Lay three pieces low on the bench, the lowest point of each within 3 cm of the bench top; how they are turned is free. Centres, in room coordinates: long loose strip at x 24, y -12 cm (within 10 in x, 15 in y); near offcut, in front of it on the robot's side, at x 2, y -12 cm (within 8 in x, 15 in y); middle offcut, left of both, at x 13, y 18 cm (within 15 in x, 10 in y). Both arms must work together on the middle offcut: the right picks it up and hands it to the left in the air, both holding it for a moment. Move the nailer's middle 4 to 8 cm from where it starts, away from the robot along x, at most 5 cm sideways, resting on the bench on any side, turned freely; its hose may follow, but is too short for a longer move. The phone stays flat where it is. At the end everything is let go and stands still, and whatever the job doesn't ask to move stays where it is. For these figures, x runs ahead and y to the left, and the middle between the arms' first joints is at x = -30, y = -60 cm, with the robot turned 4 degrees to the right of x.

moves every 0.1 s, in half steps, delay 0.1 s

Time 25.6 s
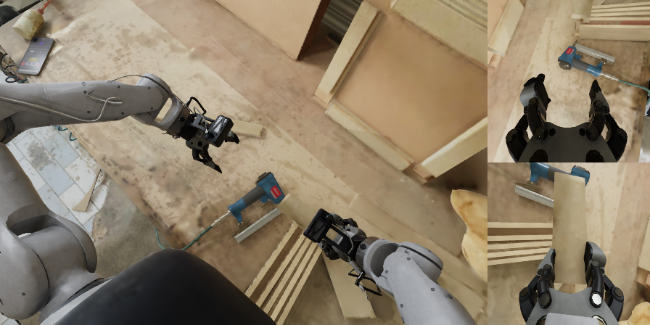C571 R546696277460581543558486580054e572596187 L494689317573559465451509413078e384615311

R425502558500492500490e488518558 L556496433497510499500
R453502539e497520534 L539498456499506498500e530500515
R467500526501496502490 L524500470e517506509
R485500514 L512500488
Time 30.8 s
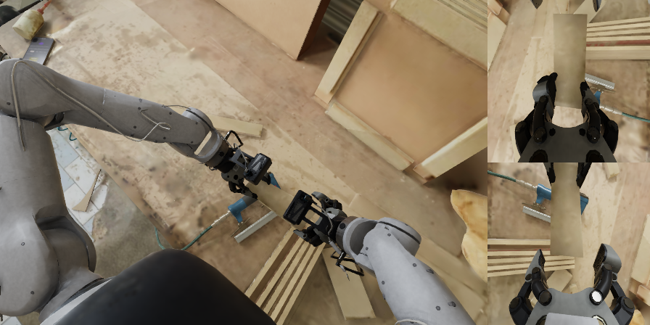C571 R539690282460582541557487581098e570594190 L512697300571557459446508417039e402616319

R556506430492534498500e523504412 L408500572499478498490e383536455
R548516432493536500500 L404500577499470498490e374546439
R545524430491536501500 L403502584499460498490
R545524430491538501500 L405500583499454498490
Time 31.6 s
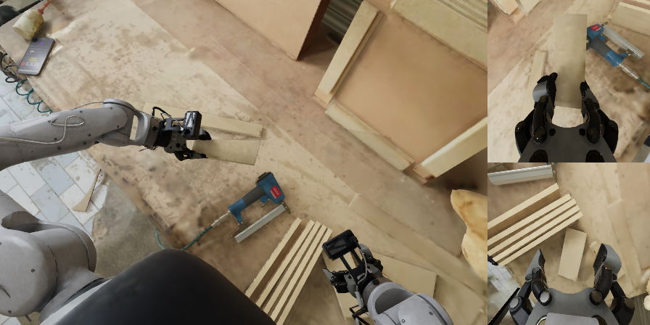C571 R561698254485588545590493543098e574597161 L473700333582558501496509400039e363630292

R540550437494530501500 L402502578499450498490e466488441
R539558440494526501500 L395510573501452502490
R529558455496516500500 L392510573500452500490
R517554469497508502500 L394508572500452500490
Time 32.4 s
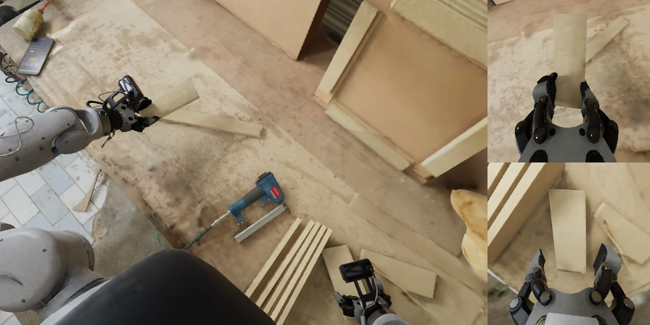C571 R571716239495591542597495522098e577607151 L431702364562557554561508421039e353628273

L386510562500456500490
L388510561500458500490e501490502
L388512561500458500490e503486512
L389516560501460502490
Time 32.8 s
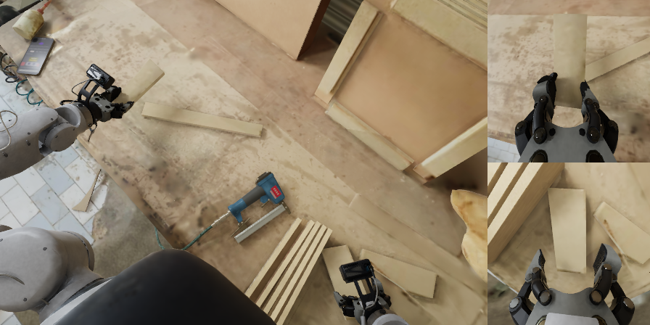C571 R571716239495591542597495522098e577608151 L407705377541557571583508445039e352628271

L394528557501462502490
L399540557500464500490
L428552542500476500490
L453558530501488502490e525498559
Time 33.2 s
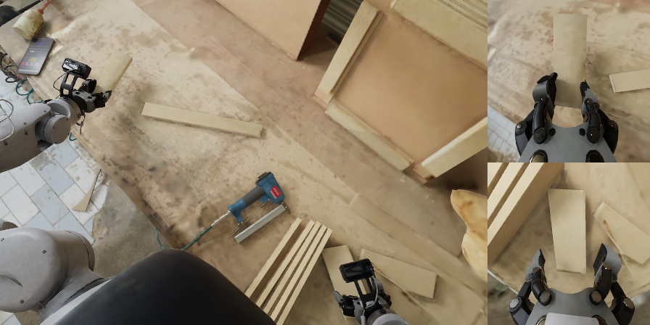C571 R571716239495591542597495522098e577608151 L386711389521557579595508469039e354629277

L477550516e523494551
L489538504
L496518500
L501504502
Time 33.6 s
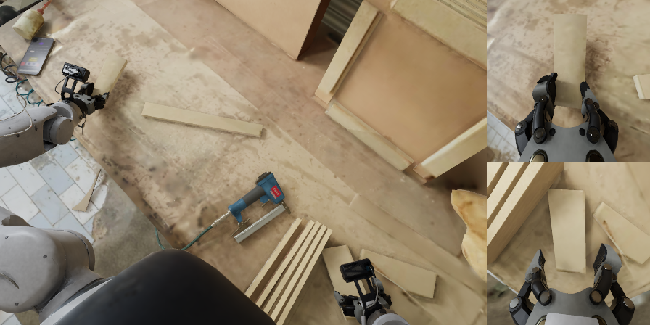C571 R572716239495591542597495522098e577608151 L381720392517557580596509473039e358629285

L504498502
L504498502
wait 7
R502510499500496500500 L500504500
R502518499500494500500 L500508500
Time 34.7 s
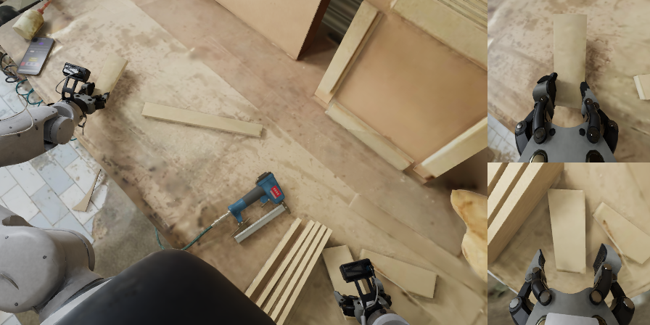C571 R572716239495590542597495522098e577608152 L381720392518557580596509473039e358629286

R501534497500492500500 L499516498
R498542497500492500500 L500522500
R497544495 L501522497
R495538496 L501518497
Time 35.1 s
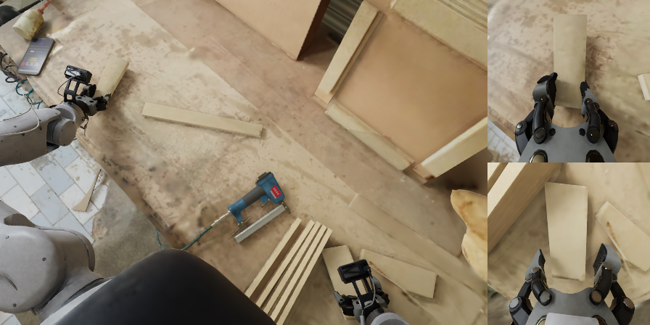C571 R572722239494590543596494526098e578610155 L381723392518557580596509473039e360629288

R498528497 L499512498
R496520498 L500508500
R497510499 L500504500
hold
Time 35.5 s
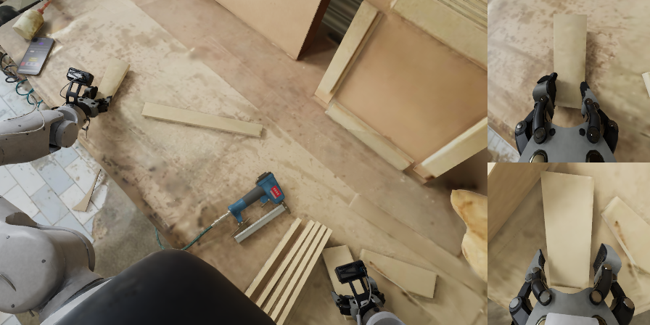C571 R572727238494590542596494526098e580612158 L381726392518557580596509473039e361629290

hold
hold
R500500500500498500460 L500500500500500500540
R500500500500498500460 L500500500500500500540
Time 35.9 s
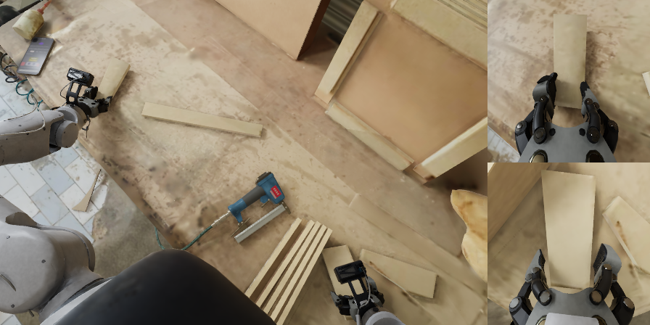C571 R572727238493590542596494527092e580612158 L381726392518557580596509472041e361629291

R500500500500500500460 L500502500500500500535
R500500500500500500460 L500502500500500500515
R499500498500500500460
R497500499500500500460
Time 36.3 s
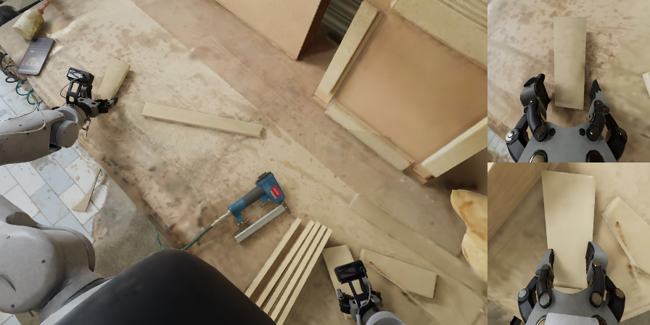C571 R572727239493590542596494527060e580612158 L381726392518557580596509473077e361629291

R497500499500500500460
hold
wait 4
R503480498 L499484494
R508460498 L496468489
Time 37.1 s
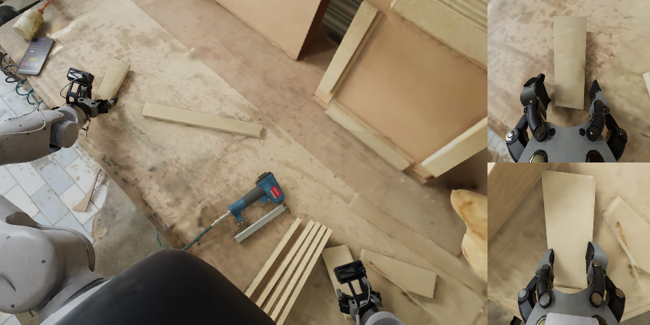C571 R572727238493590542596494527060e579611157 L381725392518557580596509472077e361629289

R514424501 L490442483
R517400502 L489424477
R509380516e471482436 L487408473
R498374524504498500490e475486445 L486402471
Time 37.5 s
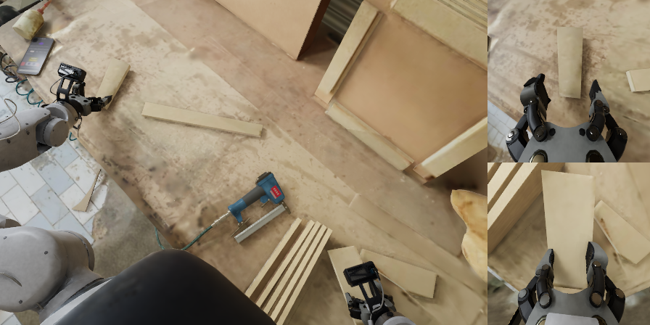C571 R574712237493591540596495527060e576606150 L380714388518558580596509472077e354628277

R454406552507490500490 L488414475e483464440
R423444571508486498490 L491428480e490466455
R395480571503482501490 L493454483
R391496571501482502490e517486592 L494468490
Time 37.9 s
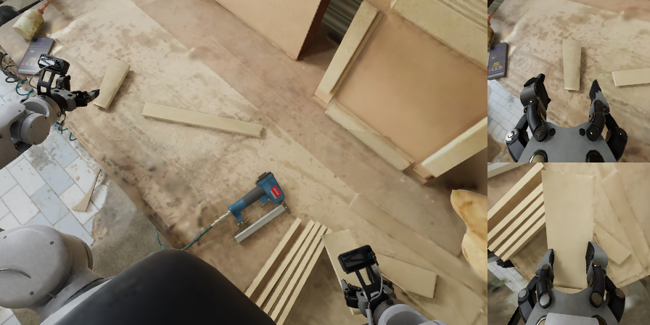C571 R564696248491589544595494532060e574601151 L378699383518557580596509472077e351622266

R388502570501482502490e515496598 L497486495
R385502569502482503490 L497494499
R386502571501482502490
R389502572501482502490
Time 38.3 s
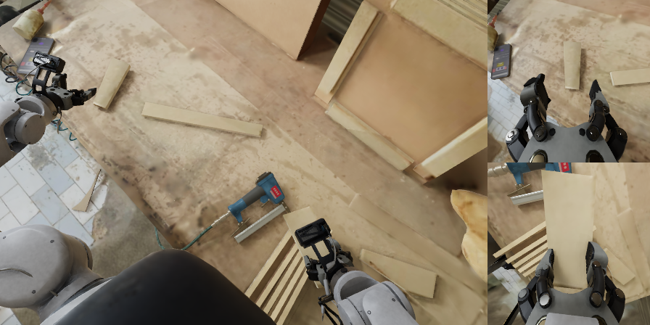C571 R542695262485589544591495542060e576599171 L378696382518557580596508472077e350621264

R389502572503482501490e492520609
R389502572503482501490e487530605
R385502572502484503490
R386504571504484502490
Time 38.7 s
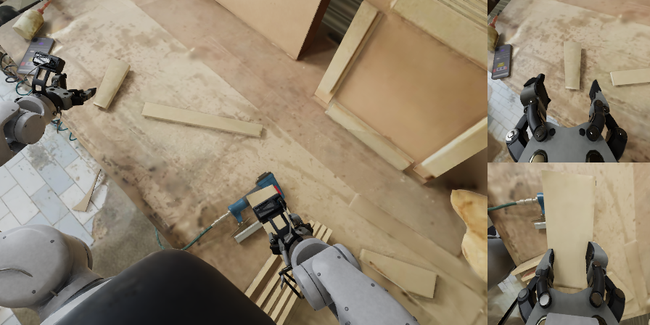C571 R521695277480588544586494551060e573601192 L378696382518557580596509472077e350621264

R384506568504484502490
R384506568505486504490e459546596
R382508567505488504490e456556591
R380512564504490507490
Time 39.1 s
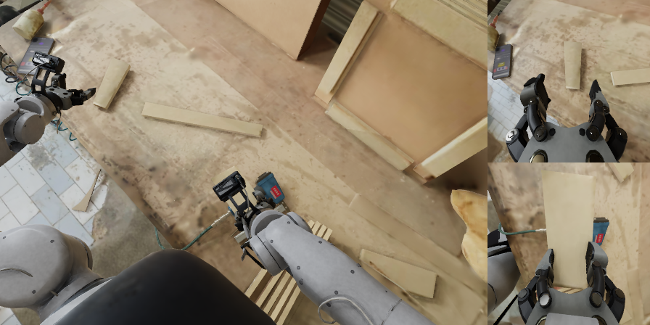C571 R499696291475586544581494559060e564606212 L378696382518557580596509473077e350621263

R379514562506490506490
R379516562506490506490
R379518559506492506490e427560569
R378520557506494506490e423568562
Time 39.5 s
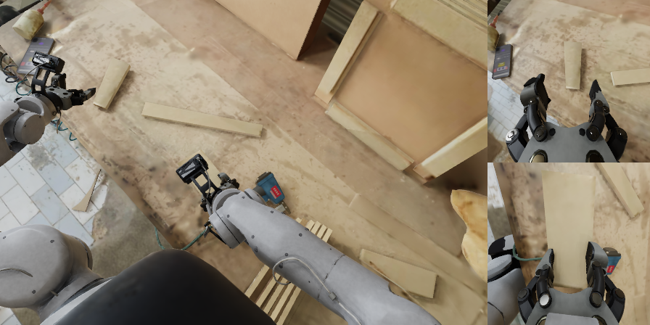C571 R477699304469583546577493563060e551615227 L378696382518557580596509473077e350621263

R376524554505494509490
R375522555507494508490
R386540551506494506490
R395558546505494504490e407594524
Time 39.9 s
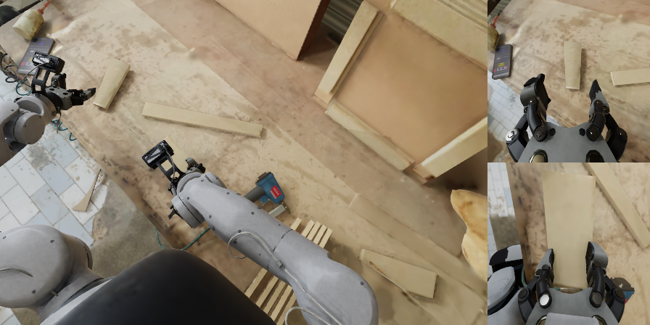C571 R454703316464580549575494565060e535628237 L378696382518557580596509473077e350621263

R431574529e439626503
R452578509497500506490
R474566499495502507490
R484548496495504507490
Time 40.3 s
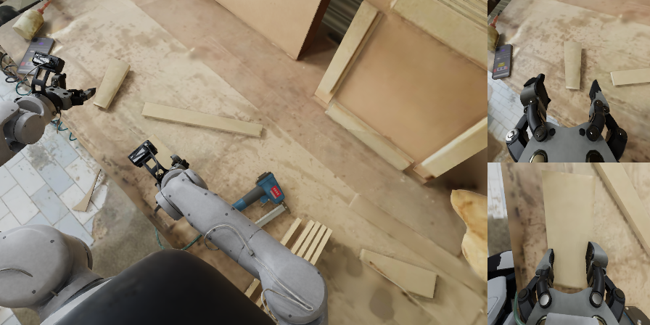C571 R443717322464578550573491567060e522649238 L378696382518557580596509473077e350621263

R489534497
R492528498
R492522498
R495518499
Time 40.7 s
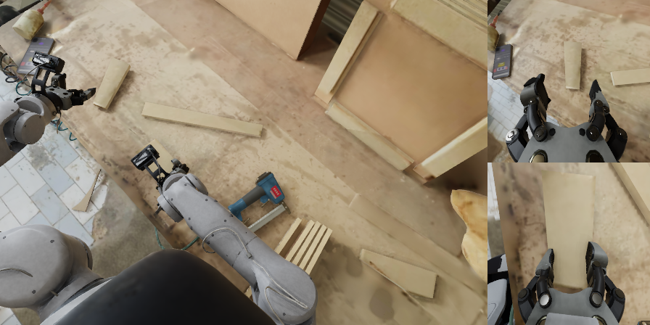C571 R441724322463578550574492567060e519659236 L378696382518557580596509473077e350621263

R496514498
R498514497
R499512494
R500510493
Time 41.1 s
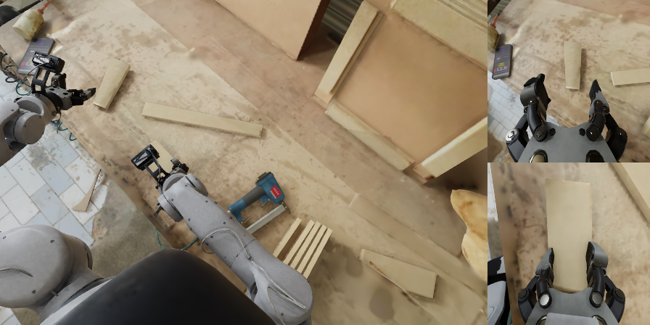C571 R440725323462577551574492567060e518662234 L378696382518557580596509473077e350621263

R500510493
R500510493
R500510493
R500508493
R500508493
R500510493
R500510493497500499537
R500508493497500499537
